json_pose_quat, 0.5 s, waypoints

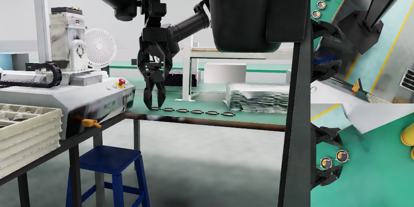R 429 -69 11, 0 0 -100, -1 -100 0, 59. L 259 128 173, -20 17 -96, 64 77 0, 59. Camera -342 827 277, 64 -74 -21, -76 -65 0
{"right": {"position": [0.429, -0.069, 0.011], "rotation": [0.001, -1.000, 0.005, -0.001], "gripper": 0.059}, "left": {"position": [0.259, 0.128, 0.173], "rotation": [0.125, -0.338, -0.932, -0.046], "gripper": 0.059}}

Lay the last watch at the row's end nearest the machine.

{"right": {"position": [0.428, -0.070, 0.046], "rotation": [0.000, -1.000, 0.004, -0.001], "gripper": 0.060}}
